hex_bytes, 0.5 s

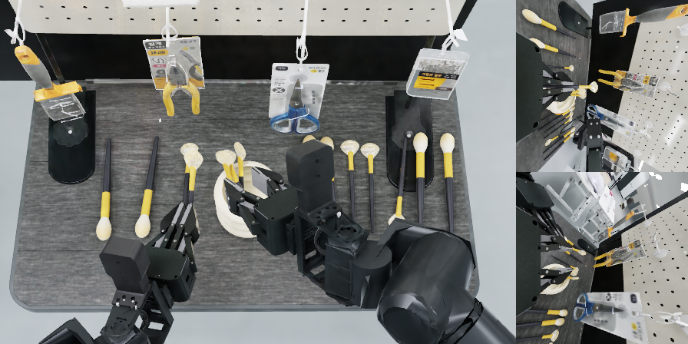R -17 903 363, -57 49 66, 82 27 51, 36. L -103 970 342, 27 27 92, 95 -23 -21, 7. Camera 1143, 0 92 39, 100 0 0

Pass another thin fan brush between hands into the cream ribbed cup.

94A6C468F9776B884CA9CA12A487305ADBA6785FFF
